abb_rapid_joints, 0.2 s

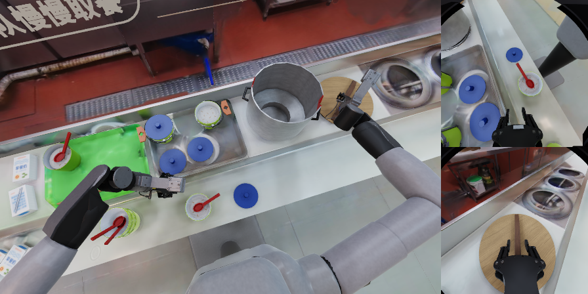R joints -65 101 44 -80 124 4 -48, 495 -681 68, 49 -65 -59, -80 -61 0, 40. L joints -107 59 115 -108 -35 12 -64, 362 132 50, -7 -42 -91, -91 39 -11, 36. Camera 187 4 845, 32 -11 -94, -31 -95 0
T_ROB_R: MoveAbsJ [-65.1,101.4,44.4,-80.2,124.5,4.2,-48.3], vmax, fine, tool0;
T_ROB_R: g_MoveTo 40.0;
T_ROB_L: MoveAbsJ [-107.3,58.8,114.9,-107.6,-34.7,12.2,-64.3], vmax, fine, tool0;
T_ROB_L: g_MoveTo 36.2;

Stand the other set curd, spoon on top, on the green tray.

T_ROB_R: g_MoveTo 40.4;
T_ROB_L: MoveAbsJ [-102.8,66.6,116.7,-120.8,-23.6,2.5,-62.9], vmax, fine, tool0;
